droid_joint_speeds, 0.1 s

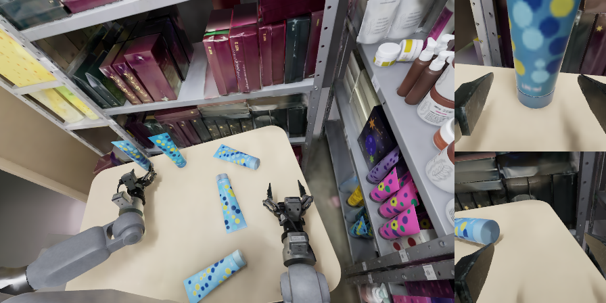R joints -99 76 33 127 12 -12 0, 424 -209 88, 95 14 -26, 15 -99 1, 88. L joints 60 -30 17 -114 -52 -15 -66, 485 384 54, 89 38 -26, 40 -92 0, 80. Camera 148 -206 728, 51 27 -82, 14 -96 -23

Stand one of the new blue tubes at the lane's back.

[0.00, 0.00, 0.00, 0.00, 0.00, 0.00, 0.00, 0.00, 0.15, 0.09, 0.22, -0.10, 0.64, 0.09, -0.08, 0.09]
